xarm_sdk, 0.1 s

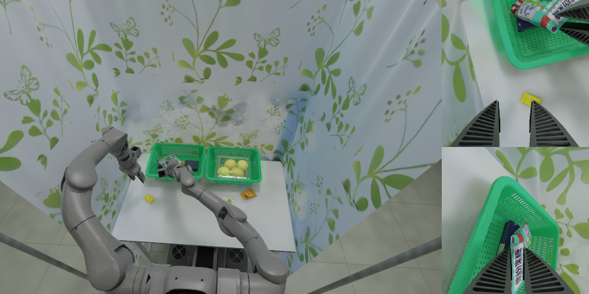R 681 274 116, 59 44 -68, 64 26 72, 20. L 547 409 153, 7 -2 -100, -23 -97 0, 53. Camera -103 -61 1245, 65 1 -76, 6 -100 3
right.set_servo_cartesian([681.5, 273.7, 115.7, 133.1, -7.3, 119.5])
right.set_gripper_position(142)
left.set_servo_cartesian([547.1, 409.4, 152.9, -180.0, -4.1, -13.4])
left.set_gripper_position(374)

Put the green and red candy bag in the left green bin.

right.set_servo_cartesian([673.4, 264.8, 122.0, 133.4, -7.1, 119.4])
right.set_gripper_position(154)
left.set_servo_cartesian([547.9, 409.1, 153.6, -179.9, -4.2, -13.6])
left.set_gripper_position(376)
